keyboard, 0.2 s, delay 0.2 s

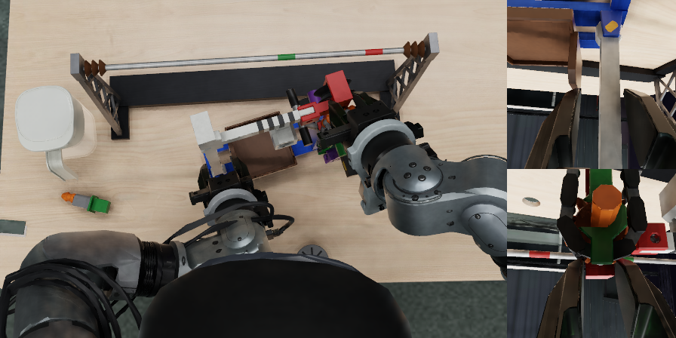R 99 594 185, -24 69 69, -95 0 -33, 20. L -46 744 143, -22 70 68, -95 1 -31, 32. Camera 821, 0 98 18, 100 0 0

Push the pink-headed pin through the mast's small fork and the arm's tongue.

R> x20 L> d2 r3 s4
